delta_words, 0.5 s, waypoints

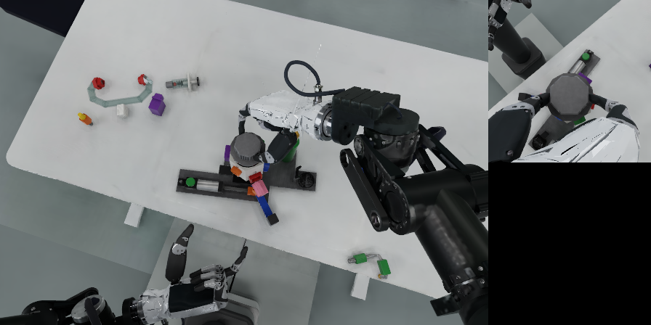R -2 551 189, -48 83 -30, -51 2 86, 43, tips 0 97 197, -1 169 206, -11 117 143, -31 122 144, -48 129 144. L -56 594 26, 40 -19 90, 89 32 -34, 92, tips 25 75 196, 26 190 207, 31 119 145, 50 121 142, 66 128 140. Camera 760, -2 96 27, 100 2 0

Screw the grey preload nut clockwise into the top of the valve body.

R down 7 tipaway 0 close 43t500500500i500500500 L right 0 tipaway 0 open 3t500501500i500499500r500500500
